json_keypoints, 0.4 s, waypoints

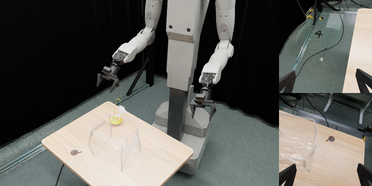R 601 -298 359, 80 -9 -60, 0 -99 16, 89. L 593 300 331, 76 11 -64, 0 -99 -17, 89. Base. Camera 1804 502 1300, -75 -35 -56, -43 91 0
{"right": {"points": [505.3, -286.9, 430.4, 600.8, -244.0, 350.2, 601.1, -351.9, 367.4]}, "left": {"points": [501.5, 286.6, 408.0, 592.7, 246.1, 321.9, 592.7, 353.9, 340.7]}, "base": [0.0, 0.0, 0.000]}

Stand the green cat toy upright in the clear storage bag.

{"right": {"points": [505.2, -286.8, 430.4, 600.6, -244.0, 350.0, 600.9, -351.9, 367.1]}, "left": {"points": [501.5, 286.6, 408.0, 592.7, 246.1, 321.9, 592.7, 353.8, 340.7]}, "base": [19.5, 0.2, 0.015]}
